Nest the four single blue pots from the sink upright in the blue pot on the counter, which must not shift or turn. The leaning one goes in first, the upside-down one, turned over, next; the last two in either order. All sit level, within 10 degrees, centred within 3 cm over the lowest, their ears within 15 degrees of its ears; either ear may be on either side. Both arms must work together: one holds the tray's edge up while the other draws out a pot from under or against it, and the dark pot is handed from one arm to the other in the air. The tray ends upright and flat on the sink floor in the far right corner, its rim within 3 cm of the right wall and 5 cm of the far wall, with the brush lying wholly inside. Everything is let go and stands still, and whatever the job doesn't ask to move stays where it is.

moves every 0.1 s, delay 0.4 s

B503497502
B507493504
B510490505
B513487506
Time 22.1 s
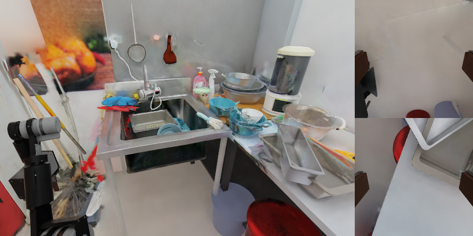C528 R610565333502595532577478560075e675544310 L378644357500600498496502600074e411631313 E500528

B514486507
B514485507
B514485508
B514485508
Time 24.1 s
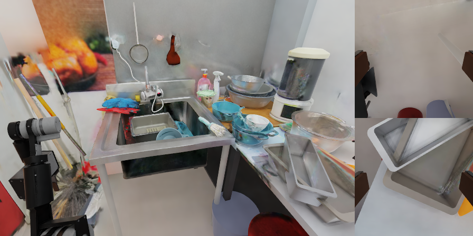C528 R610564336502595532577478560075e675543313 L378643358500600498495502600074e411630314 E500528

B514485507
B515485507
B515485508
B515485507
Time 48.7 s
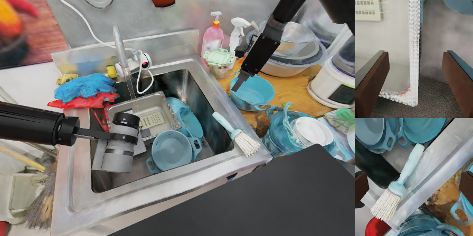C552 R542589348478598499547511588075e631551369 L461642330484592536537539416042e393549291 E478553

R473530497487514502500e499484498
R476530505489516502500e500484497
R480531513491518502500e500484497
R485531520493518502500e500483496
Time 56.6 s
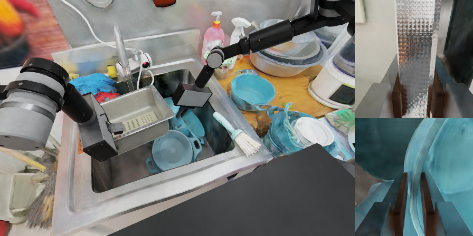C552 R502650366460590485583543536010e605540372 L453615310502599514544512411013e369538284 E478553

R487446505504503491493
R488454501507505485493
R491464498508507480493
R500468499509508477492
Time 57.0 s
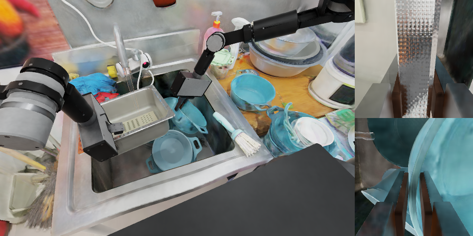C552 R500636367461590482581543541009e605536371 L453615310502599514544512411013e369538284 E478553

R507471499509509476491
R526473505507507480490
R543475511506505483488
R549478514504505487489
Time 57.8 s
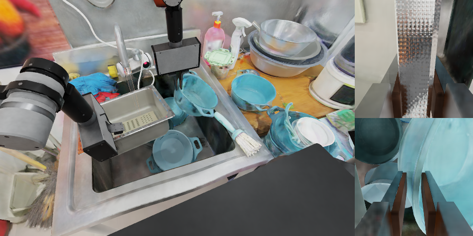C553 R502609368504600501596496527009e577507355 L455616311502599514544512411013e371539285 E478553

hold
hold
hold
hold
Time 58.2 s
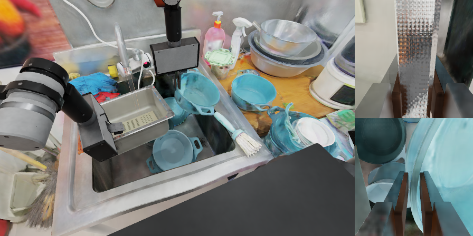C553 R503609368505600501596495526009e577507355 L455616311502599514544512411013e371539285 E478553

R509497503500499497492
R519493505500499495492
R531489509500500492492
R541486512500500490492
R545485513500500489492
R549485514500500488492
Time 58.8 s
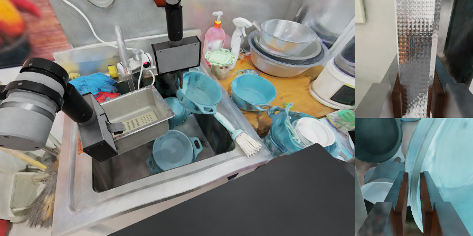C553 R507608369508600501596492527009e579506354 L455616311502599514543512411013e371539285 E478553

R549488514500500490492
R550492514500500491492
R551499514500500494492
R551505513500500497492
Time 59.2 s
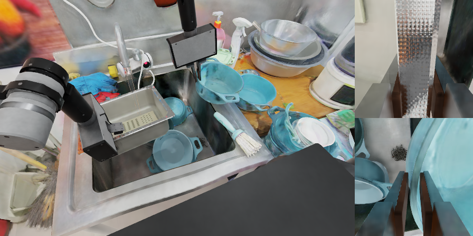C553 R527601374526597500593475527009e585503353 L455616311502599514543512411013e371539285 E478553

R548509511
R544512510
R533509508
R524506505
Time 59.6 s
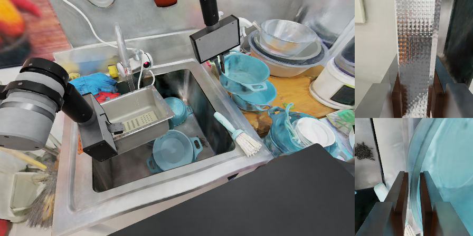C553 R550600380535593500590466527009e596500353 L455616311502599514543512411013e371539286 E478553

R512503502
R502501501
hold
hold
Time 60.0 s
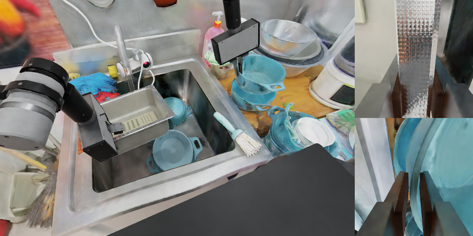C553 R564604384536593500590466527009e607500354 L455616311502599514543512411013e371539286 E478553

hold
R500508500500501500493
R500516501500502500493
R500521501499502500493
R500524501
R501522500
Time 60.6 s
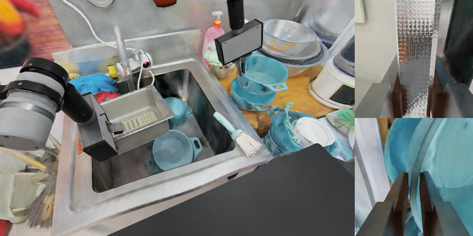C553 R565606384535594500590466526009e608501355 L455616311502599514543512411013e371539285 E478553

R501519499
R500510500
R500502500
hold
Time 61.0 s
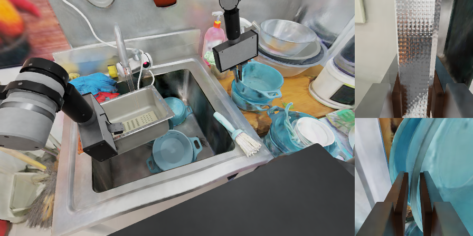C553 R565614385535594499591466525009e607505358 L455616311502599514543512411013e371539285 E478553

hold
R500501500500501500515 L495497500502507502490
R500501500500501500515 L490494500505515503490
R497491500500500500505 L485492502507522504490
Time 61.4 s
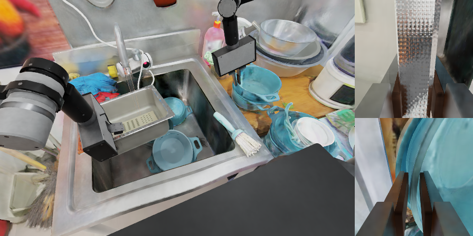C553 R565618385535594499591466525009e606507359 L455616311502599514543512411013e371539285 E478553

R493481500 L481491502508526506490
R482472504500497502540 L481493505508528504490
R473466509499493504540 L481495510507529502490
R461476518497485507528 L481499513506530500490
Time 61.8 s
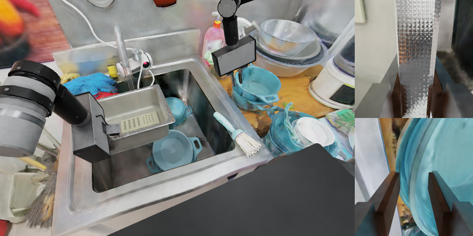C552 R562616384536593499591466525023e604505358 L450613310502598519527518405013e366537283 E478553

R452486526496478509512 L481501516506532498490e458533483
R450491527496477510500 L481502517505532497490e460537481
R449492527496477510500 L482504516504532497490
R450494527496476510500 L480504512503531498490
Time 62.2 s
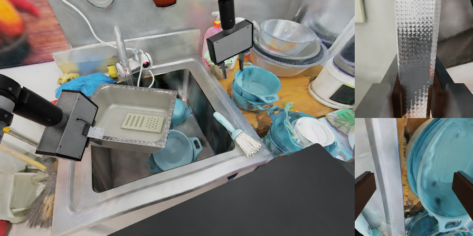C552 R553604387531595500589470535067e600503356 L442611313508595529481530406013e353539278 E478553

R449497528496474510500 L479504508503532498490
R456511525496473509500 L478503499502532499490
R461524522496472508500 L476503492500532500490
R475539515496473504500 L475502485499532501490
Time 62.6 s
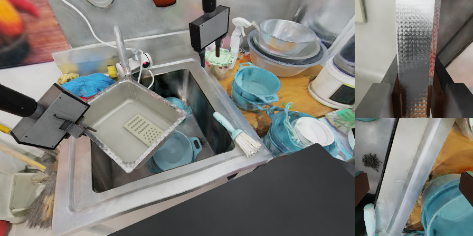C552 R531599399516599503573486567074e591509359 L434611320526593527438538431013e337552269 E478553

R487553509497475502500 L475502478498532502490
R496558504499478501500 L477503475498530502490e494511494
R503559501500480499500 L479505475498528502490e495511495
R505559500499481498500 L489511479499516501490
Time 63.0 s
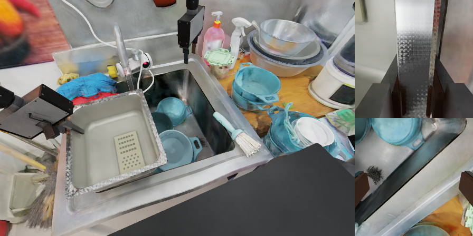C552 R512608411502600500533499595074e581524365 L422613317537592509410538479013e328559262 E478553

R504559500499482499500 L497515483500505500490
R505557500500482499500 L499516485
R505555500500482499500 L501515487
R504544500499486499500 L501508492
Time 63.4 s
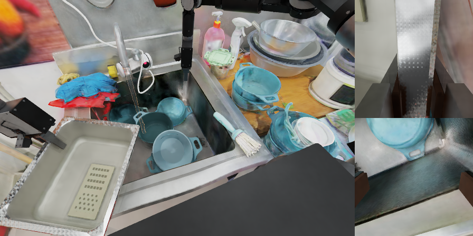C552 R511630412502600500503500600074e578536368 L414615307535594493407535512013e326563260 E478553

R503533499499490499500 L500502498
R501517499500495500500 L500500500500500500529
R501504499 L500500500500500500529
L500500499500500500513
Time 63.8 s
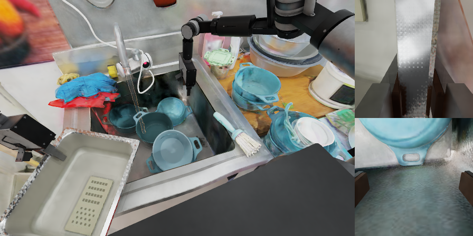C552 R513656413503600501473500596074e577550370 L414621301534594492408535516013e323567257 E478553

L501500499
L500501500
hold
L497491501
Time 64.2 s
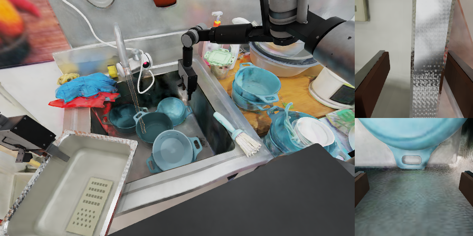C552 R513660412503600501468500595074e576554371 L414621301534594492408535516041e323566256 E478553

L494482501
L490472502
L487465504e498486499
L486463504e499485499
L487462504
L490470504
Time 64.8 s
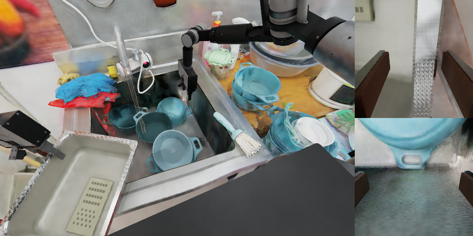C552 R513660412503600501469500595074e576554371 L411613302534594492408535516041e323563256 E478553

L493478502
L496489501
L499498501
hold
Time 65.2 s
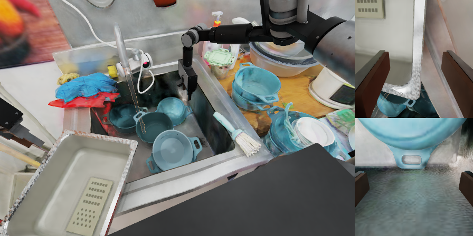C552 R513660412503600501469500595074e576554371 L406599303534594492408535515041e322557255 E478553

hold
R501510500
R502520500
R504533500500500499500
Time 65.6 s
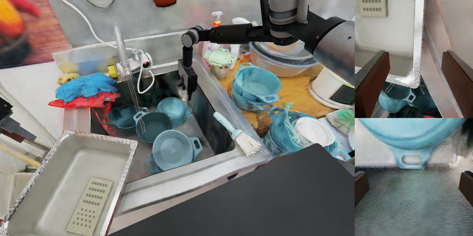C552 R513660412503600501469500595074e576554371 L404595303534594492408535516041e322554255 E478553

R506544500500500498500
R505543498
R503539498
R500530498
R497523498
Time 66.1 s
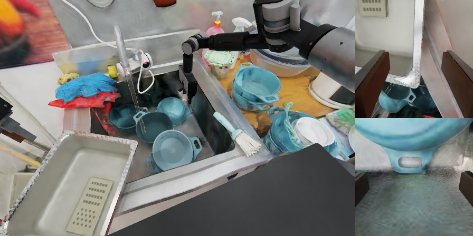C553 R518675414505600501469500595074e577563371 L407596305534594492408535516041e324555256 E478553

R493513497
R489505495
R488501496
R487500495
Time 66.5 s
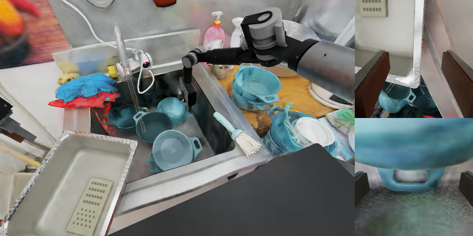C553 R518687414505600501469500595074e574572370 L407596305534594492408535516041e324555256 E478553

R487501495
R488501496
R499499499500498501500
R510497503500496502500
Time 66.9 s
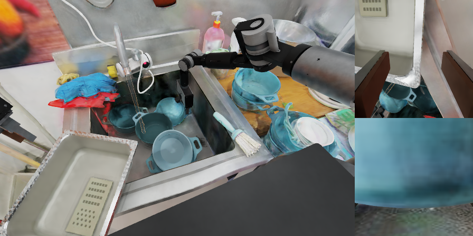C552 R511688411505600501469501595074e567574367 L404595304534594492408535516041e322554255 E478553

R515496505499495502500
R515496505499495502500
R508498503
R502500501
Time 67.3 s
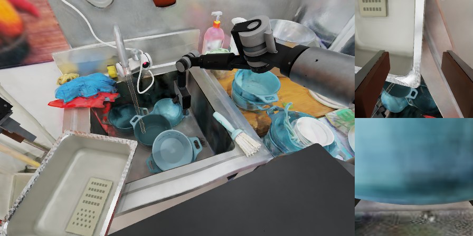C552 R510688410504600501466500594075e567574367 L404595303534594492408535516041e322554255 E478553

hold
hold
R499501500
R499502499
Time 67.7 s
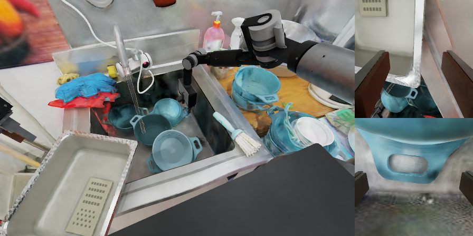C552 R514687412502600501462500592075e573572369 L404595303534594492408535516041e322554255 E478553

R500502498
R500502499
R500503500
R500503499
R500503499500499501500
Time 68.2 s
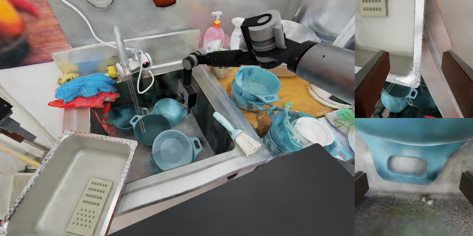C552 R513687412502600500462500592075e572572369 L404595303534594492408535516041e322554255 E478553

R500503499
R500502499
R500502499
R500503499
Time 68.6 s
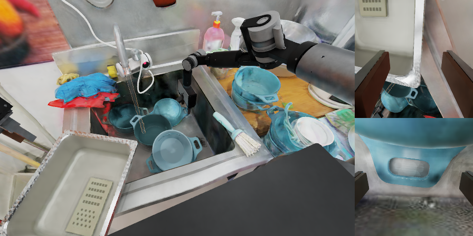C552 R513688411501600501461500592075e573573369 L404595303534594492408535516041e322554255 E478553

R500503499
R500503499499500501500
R500503499
R500502500
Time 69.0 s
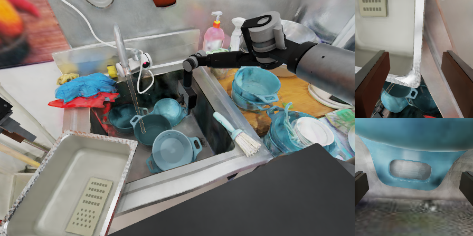C552 R513689411501600500461500592075e573573369 L404595303534594492408535516041e322554255 E478553

R500502500
R500503499
R499503499
R500502500
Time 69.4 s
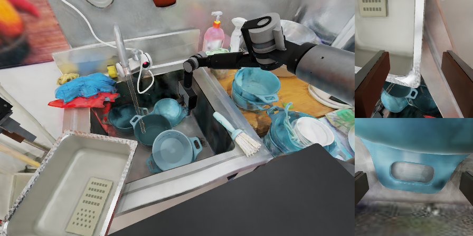C552 R513690411500600500461500592075e573574369 L404595303534594492408535516041e322554255 E478553

R500502500
R500503500
R500503500
R500503500
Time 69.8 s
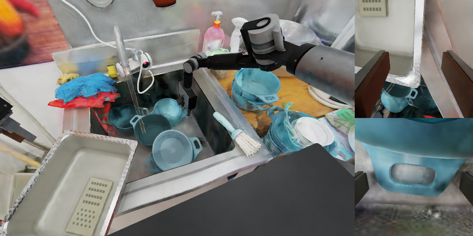C552 R513691410500600500461500592075e573575369 L404595303534594492408535516041e322554255 E478553

hold
R500502500
R500502500
R500503500
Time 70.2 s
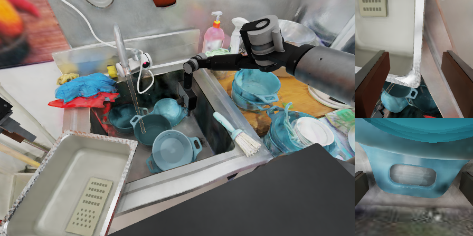C552 R513692410500600500461500592075e573576369 L404595303534594492408535516041e322554255 E478553

hold
hold
R499502500
R499502500
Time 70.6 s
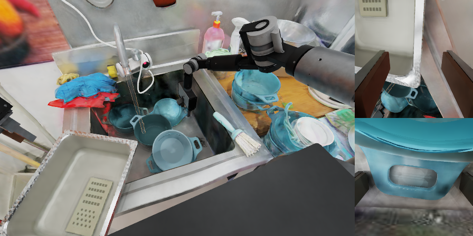C552 R513693410500600500461500592075e573576369 L404595303534594492408535516041e322554255 E478553

R500500500
hold
R500500500
R500499500
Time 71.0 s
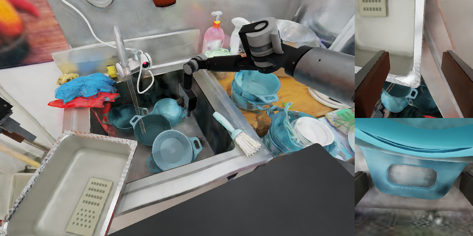C552 R513693411500600500461500592075e573577368 L404595304534594492408535516041e322554255 E478553

hold
R500499500500500500460
R500499500500500500460
R500500500500499500460
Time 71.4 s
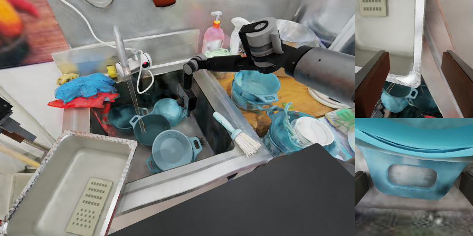C552 R513693410500600500461500592075e573577368 L404595303534594492408535516041e322554255 E478553

R500500500500499500460
R500500500500499500460
hold
hold
